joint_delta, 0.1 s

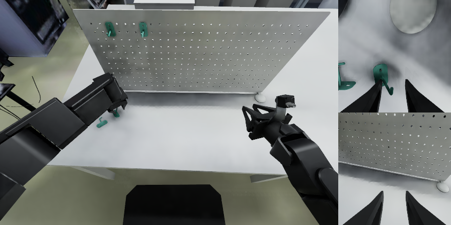R joints 19 30 10 -121 -24 -9 25, 462 -230 194, 91 21 -34, 23 -97 -1, 34. L joints 36 -24 -51 70 60 66 -72, 564 247 27, -2 0 -100, 58 -82 -2, 36. Torso joints 36. Base. Camera 216 24 595, 50 0 -86, -1 -100 0

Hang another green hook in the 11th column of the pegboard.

R500500500500500500500499 L500500500498487500500499 B500500500
